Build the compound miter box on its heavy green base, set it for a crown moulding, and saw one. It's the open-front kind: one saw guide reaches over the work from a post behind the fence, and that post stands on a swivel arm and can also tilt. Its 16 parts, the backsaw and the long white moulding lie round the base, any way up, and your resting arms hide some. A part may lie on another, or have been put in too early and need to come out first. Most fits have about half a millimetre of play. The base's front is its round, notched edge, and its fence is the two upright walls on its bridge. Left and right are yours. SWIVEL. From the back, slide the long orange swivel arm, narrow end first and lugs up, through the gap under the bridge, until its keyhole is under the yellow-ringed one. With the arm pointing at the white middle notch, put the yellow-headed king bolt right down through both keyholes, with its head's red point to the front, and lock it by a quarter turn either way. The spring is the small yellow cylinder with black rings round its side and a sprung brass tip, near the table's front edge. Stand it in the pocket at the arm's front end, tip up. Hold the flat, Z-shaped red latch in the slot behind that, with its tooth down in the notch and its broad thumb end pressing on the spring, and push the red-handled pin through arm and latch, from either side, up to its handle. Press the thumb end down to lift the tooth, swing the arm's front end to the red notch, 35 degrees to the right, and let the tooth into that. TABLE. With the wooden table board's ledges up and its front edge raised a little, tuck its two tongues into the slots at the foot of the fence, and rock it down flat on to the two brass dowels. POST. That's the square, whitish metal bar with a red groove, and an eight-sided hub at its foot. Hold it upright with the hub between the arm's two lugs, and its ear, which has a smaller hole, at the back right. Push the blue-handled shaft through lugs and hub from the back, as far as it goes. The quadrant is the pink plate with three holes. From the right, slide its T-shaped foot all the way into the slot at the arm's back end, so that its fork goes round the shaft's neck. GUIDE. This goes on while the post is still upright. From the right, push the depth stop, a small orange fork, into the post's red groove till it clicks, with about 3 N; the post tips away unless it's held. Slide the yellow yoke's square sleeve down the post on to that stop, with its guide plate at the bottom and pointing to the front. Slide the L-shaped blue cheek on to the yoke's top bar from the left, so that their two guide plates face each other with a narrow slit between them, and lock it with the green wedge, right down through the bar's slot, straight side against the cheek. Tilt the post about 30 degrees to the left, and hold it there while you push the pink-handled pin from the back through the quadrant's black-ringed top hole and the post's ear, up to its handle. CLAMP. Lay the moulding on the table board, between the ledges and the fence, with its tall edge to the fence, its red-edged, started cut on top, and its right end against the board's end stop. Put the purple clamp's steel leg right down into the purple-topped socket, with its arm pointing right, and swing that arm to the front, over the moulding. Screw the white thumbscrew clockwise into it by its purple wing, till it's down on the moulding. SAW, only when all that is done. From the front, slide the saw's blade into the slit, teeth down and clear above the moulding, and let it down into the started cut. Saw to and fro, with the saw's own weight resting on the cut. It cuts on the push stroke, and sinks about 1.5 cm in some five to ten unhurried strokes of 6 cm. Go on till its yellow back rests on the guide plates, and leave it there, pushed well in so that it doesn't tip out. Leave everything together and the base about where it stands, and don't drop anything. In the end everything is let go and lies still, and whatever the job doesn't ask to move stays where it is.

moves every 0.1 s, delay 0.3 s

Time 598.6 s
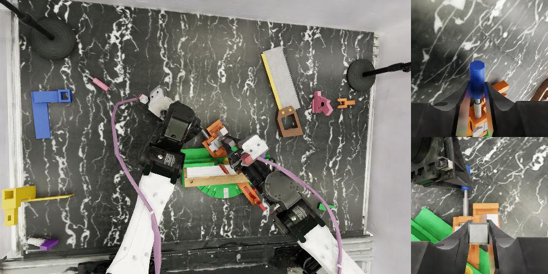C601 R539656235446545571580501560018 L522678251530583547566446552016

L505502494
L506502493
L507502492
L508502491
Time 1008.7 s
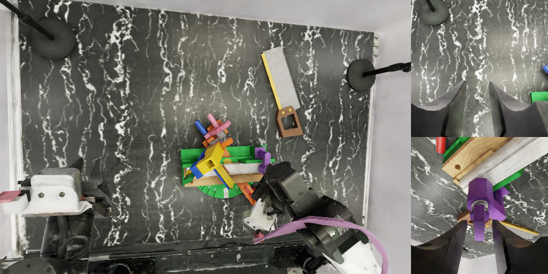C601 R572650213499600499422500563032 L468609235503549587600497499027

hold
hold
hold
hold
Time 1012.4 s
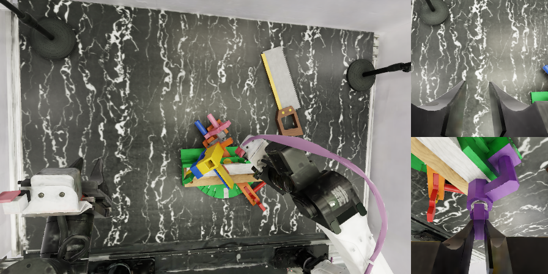C601 R571650211497600503574500568011 L468609235503549587600497499027

R498501500500570501500
R499501500500569501500
R499499500501569501500
R499499500502562501500
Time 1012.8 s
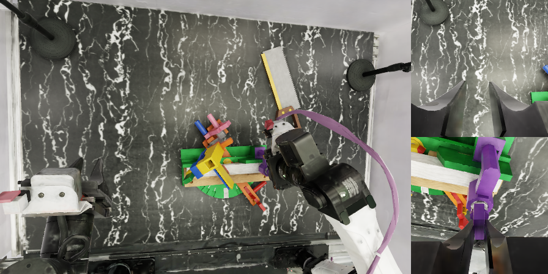C601 R570651211499600503599500512011 L468609235503549587600497499027

R499499500502555501500
R499499500502538500500
R500499500502524500500
R501498500502514500500
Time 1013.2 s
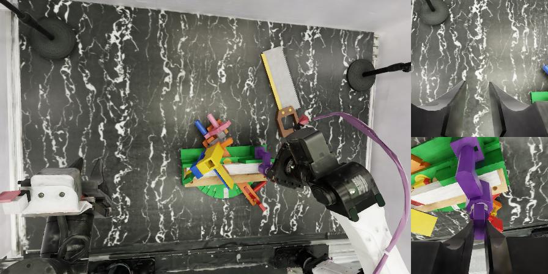C601 R569651211501600503590500456011 L468609235503549587600497499027

R501498500502508500500
R502498500502506500500
R502498500502504500500
R502498500502503500500
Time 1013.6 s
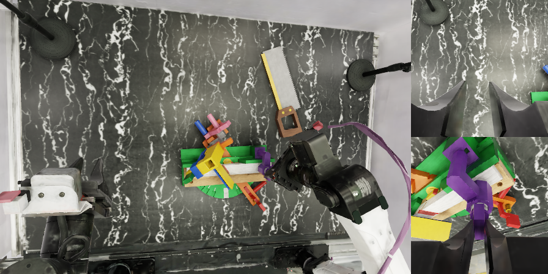C601 R569651212502600503581500441011 L468609235503549587600497499027

R501498500
hold
hold
hold
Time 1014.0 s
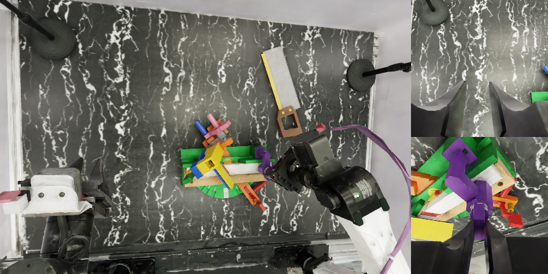C601 R569651211502600504579501438011 L468609235503549587600497499027

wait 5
R500500500
R500500500500500500540
R500500500500500500540
R500500500500500500540
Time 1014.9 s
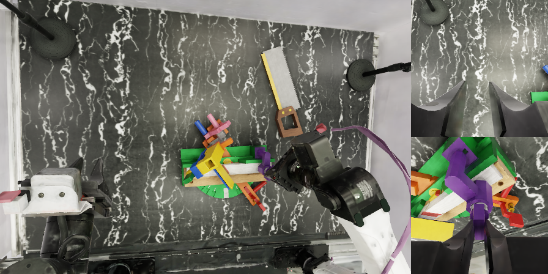C601 R569651211502600504578501438011 L468609235503549587600497499027

R500502500499500500513
R500503500499500500508
R500503500
R500503500
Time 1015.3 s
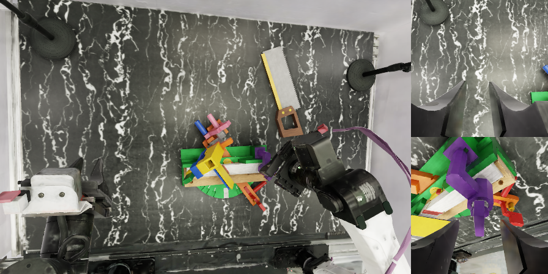C601 R569650211501600505578502438059 L468609235503549587600497499027

R500503500
R500503500
R500503500499487499500
R500503500499474499500
R500503500499453498500
R499502502500438498500
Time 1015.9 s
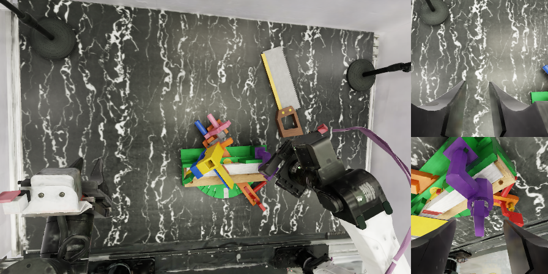C601 R569650211501600505579502439060 L468609235503549587600497499027

R498502502500427498500
R498502500499421497500
R499502500499418497500
R500502501499417497500
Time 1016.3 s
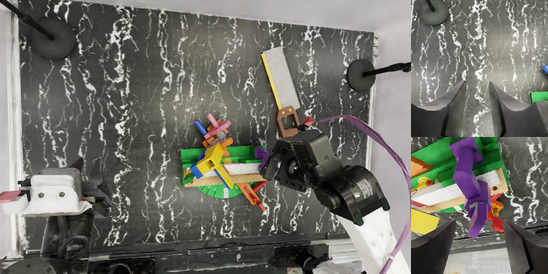C601 R570651211500600506598502479060 L468609235503549587600497499027

R501502502499416497500
R500502504500416497500
R499502504500416497500
R499502504500416497500
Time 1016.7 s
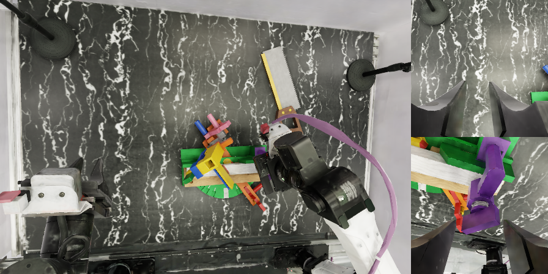C601 R571651210497600504586500552060 L468609235503549587600497499027

R499500504501416498500
R497495507502416501500
R496491508503416502500
R494491509503416502500
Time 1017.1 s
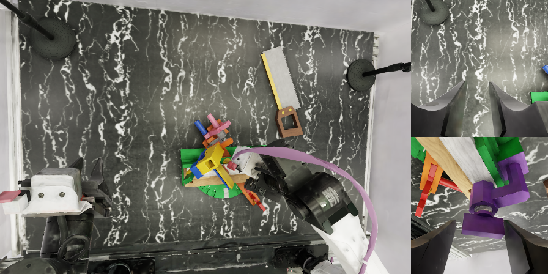C601 R572654210499600497526503597060 L468609235503549587600497499027

R493494508503424501500
R492496508503432501500
R492497507503453501500
R492496506503470501500
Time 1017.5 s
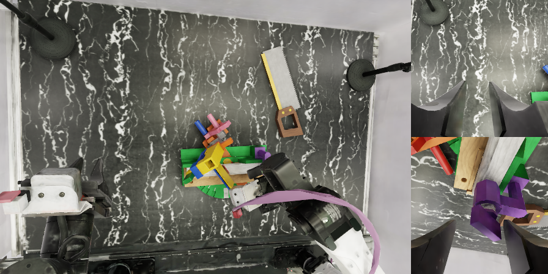C601 R573652211499600496453503588060 L468609235503549587600497499027

R493496506503484501500
R495496504503491501500
R496496503502495501500
R497496502502497500500
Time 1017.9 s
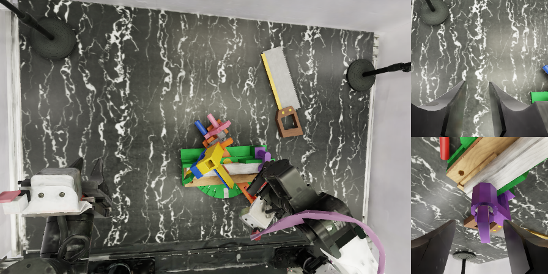C601 R572652212499600496425502566060 L468609235503549587600497499027

R498497501
R498497501
R498497501
R499497500
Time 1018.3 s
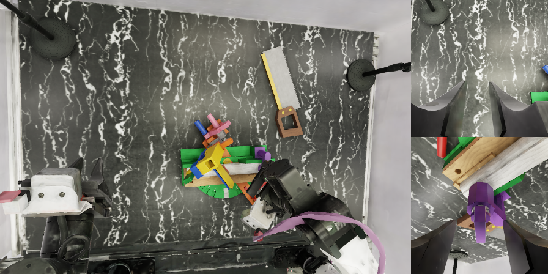C601 R572652213499600496422502563060 L468609235503548587600497499027

R499498501
hold
R499499501500500501495
R499499501500500501495
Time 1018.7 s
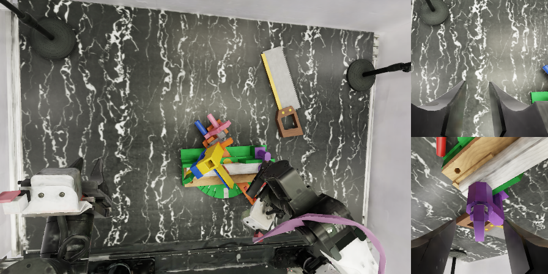C601 R571652213499600497422501562060 L468609235503548587600497499027

R499499501500500501490
R500499501500500500490
R500499501501500500490
R500499501501500500490
R500500500500500500490
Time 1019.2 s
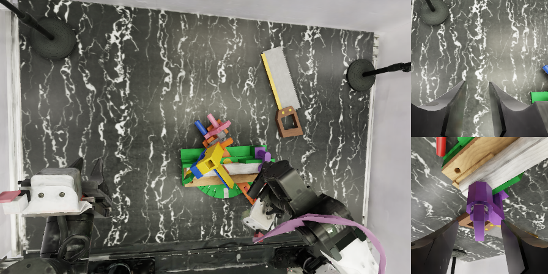C601 R571652213499600497422501562049 L468609235503548587600497499027

R500500500500500500490
R500500500500500500490
R500500500500500500490
R500500500500500500490
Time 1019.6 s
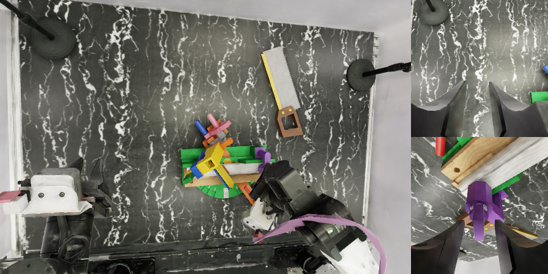C601 R571652213499600497422501562036 L468609235503548587600497499027

R500500500500500500490
R500500500500500500490
R500500500500500500490
R500500500500500500491
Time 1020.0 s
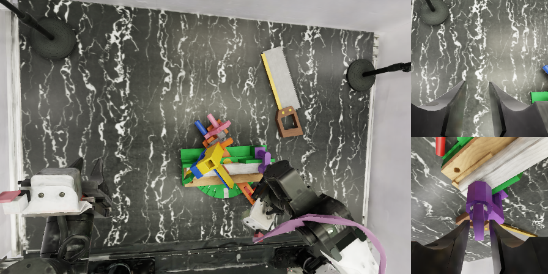C601 R571652213499600497422501562022 L468609235503548587600497499027

R500500500500500500493
R500500500500500500495
R500500500500500500495
R500500500500500500495
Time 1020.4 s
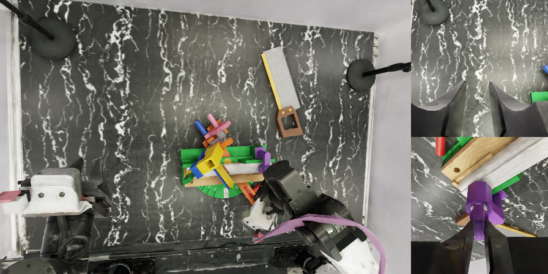C601 R571652213499600497422501562011 L468609235502548587600497499027

R500500500500500500505
hold
hold
hold
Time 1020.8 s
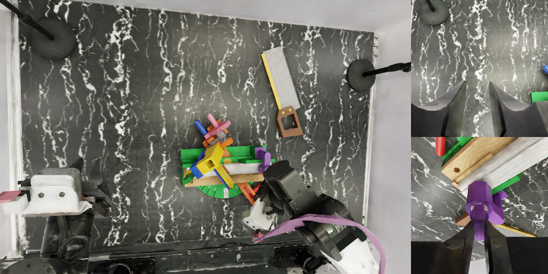C601 R571652213499600497422501562011 L468609235502548587600497499027

hold
R500500500500510501500
R500500500500521501500
R500500500500537501500
R500501500500550501500
R500501500500558501500
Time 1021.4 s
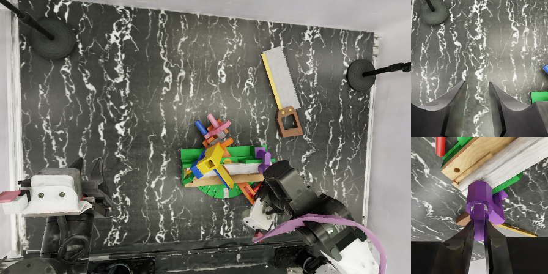C601 R571651213499600498425500566011 L468609235502548587600497499027

R500501500500563501500
R500501500500565501500
R500501500500567501500
R501501500500567501500
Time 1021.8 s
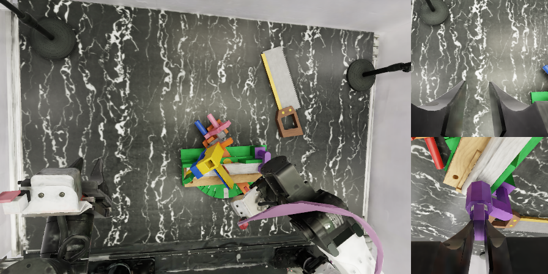C601 R571651213497600499461500592011 L468609235502548587600497499027

R500501499500568502500
R500501500500568502500
R500501500500568502500
R500501500500568502500
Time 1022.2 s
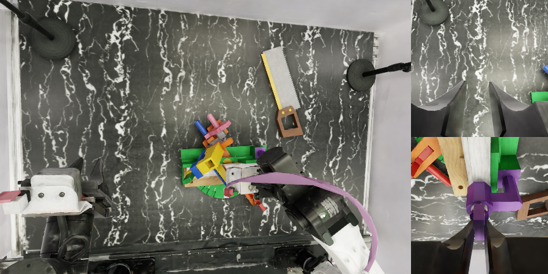C601 R571652212497600501518499598011 L468609235502548587600497499027

R500501500499568501500
R499501500499568502500
R499501500499568502500
R499501500499568502500
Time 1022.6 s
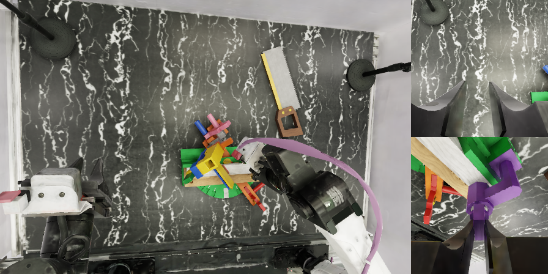C601 R570652211497600504570499572011 L468609235502548587600497499027

R499501499499568502500
R499502499499569502500
R499502499499569502500
R500502499499562502500
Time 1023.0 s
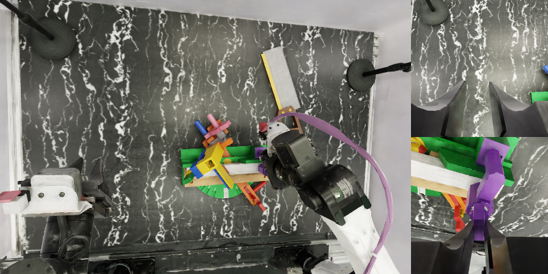C601 R570652211499600505598500520011 L468609235502548587600497499027

R500502499499556502500
R500502499499542501500
R501502499498530501500
R501502499498522501505
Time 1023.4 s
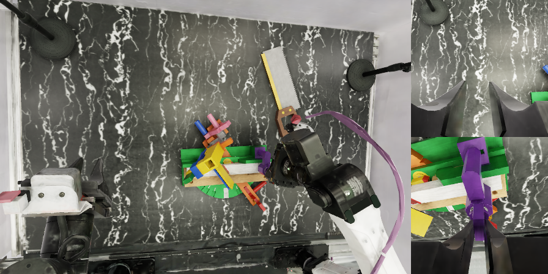C601 R569652212502600506595500470012 L468609235502548587600497499027

R501502499498518502500
R501502499498516502500
R501502499498514502500
R500502499497512502500
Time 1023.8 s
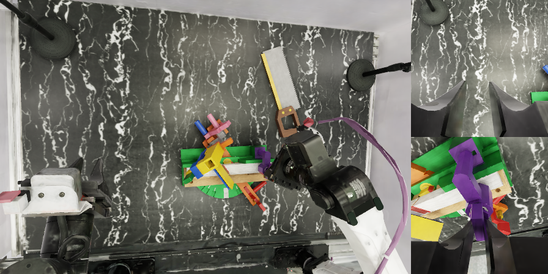C601 R569652212503600507590500456013 L468609235502548587600497499027

R500502499497510501505
R500502499498508501500
R500501498498506500500
R500501499499503500500
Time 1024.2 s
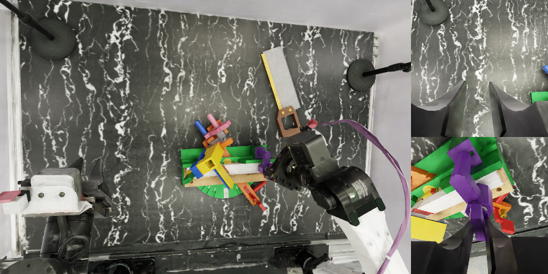C601 R569652212502600506587501450014 L468609235502548587600497499027

R500501498
hold
hold
R500501499499499500526
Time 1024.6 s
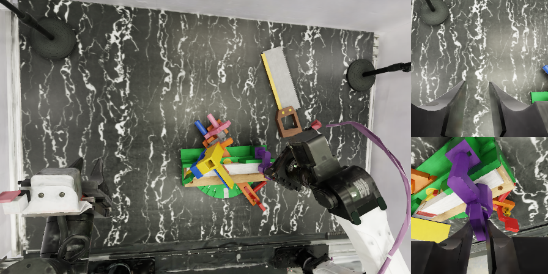C601 R569652212502600505583501445015 L468609235502548587600497499027

R500500500500499500526
R501499500500497500521
R502500499501494498500
R503492499501493498500
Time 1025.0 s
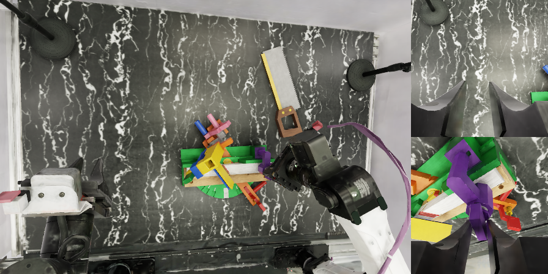C601 R568652212500600504580502441038 L468609235502548587600497499027

R503484499502493497500
R503476499502492498500
R502470502503492498500
R502477501502491498500
